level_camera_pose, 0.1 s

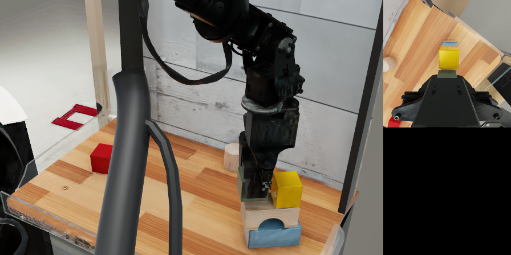R 68 346 432, -1 100 1, 9 1 -100, 29. Camera 436, 0 54 84, 100 0 0
R517587358499600501509501400029

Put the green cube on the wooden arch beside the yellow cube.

R518587357499600500509500400017
